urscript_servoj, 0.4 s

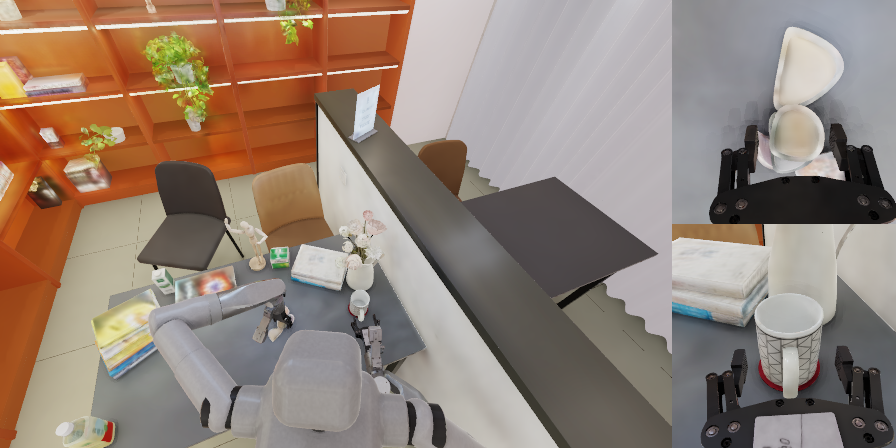R joints -20 49 -45 -132 22 -2 -48, 351 -129 123, 97 17 -16, 17 -98 1, 69. L joints -84 51 105 -106 35 -53 -59, 353 202 28, 0 -1 -100, 38 93 -1, 56. Camera -97 -16 1176, 66 2 -75, 7 -100 3
servoj([-0.3424, 0.8549, -0.7881, -2.2979, 0.3838, -0.0343, -0.8419]) # right
rq_move(4) # right
servoj([-1.4732, 0.8946, 1.8408, -1.8431, 0.6141, -0.9205, -1.0280]) # left
rq_move(49) # left

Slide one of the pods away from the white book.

rq_move(0) # right
servoj([-1.4947, 0.8844, 1.8780, -1.8362, 0.6333, -0.9070, -1.0002]) # left
rq_move(50) # left
